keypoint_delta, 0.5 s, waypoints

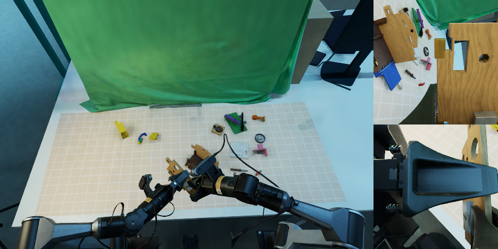R 3 753 272, -66 68 32, 63 28 72, 6. L -36 773 291, 64 26 73, 36 -93 2, 85. Camera 1027, -2 83 56, 100 2 0

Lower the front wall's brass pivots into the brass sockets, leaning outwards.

R500499500504502502496499494 L500499500506490500495512500
